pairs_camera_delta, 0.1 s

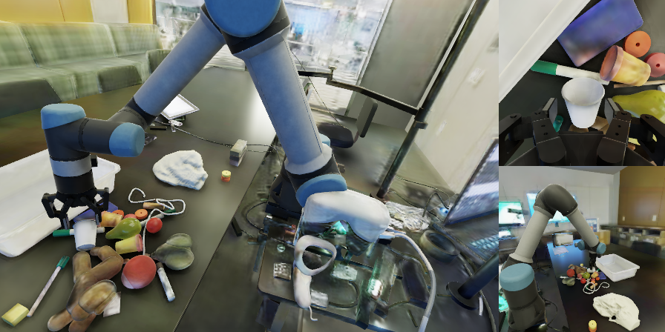R -439 145 635, -16 89 43, 88 -7 47, 58. Camera 592, 15 -84 -53

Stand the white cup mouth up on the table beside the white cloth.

position x=-3 y=+27 z=+15 rotation rx=+0.0 ry=+0.1 rz=-0.2 grip=-1
